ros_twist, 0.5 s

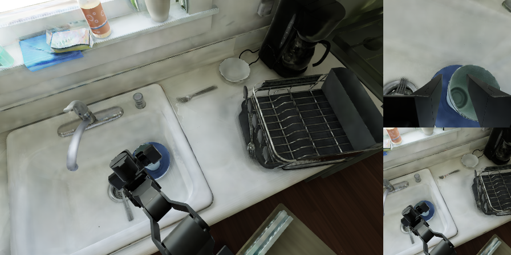R 496 -29 -8, 73 -23 -64, -11 -97 22, 31. Camera 150 -1 750, 34 -32 -88, -68 -73 0

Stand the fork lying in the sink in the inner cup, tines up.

twist: {linear: {x: -0.067, y: 0.046, z: 0.053}, angular: {x: -0.18, y: -0.25, z: 0.00}}
gripper: {position: 0.039}
